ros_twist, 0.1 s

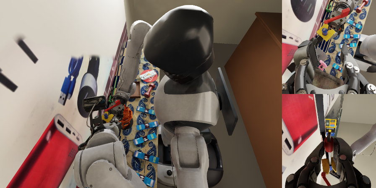R 348 113 394, 21 98 2, -98 21 0, 17. L 315 166 552, 25 -69 -68, -95 -32 -1, 43. Camera 168 380 1055, 5 -57 -82, -100 -9 0

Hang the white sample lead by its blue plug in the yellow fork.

right_twist: {linear: {x: 0.000, y: 0.000, z: 0.000}, angular: {x: 0.00, y: 0.00, z: 0.00}}
right_gripper: {position: 0.032}
left_twist: {linear: {x: 0.004, y: -0.051, z: 0.009}, angular: {x: 0.00, y: 0.02, z: 0.07}}
left_gripper: {position: 0.036}
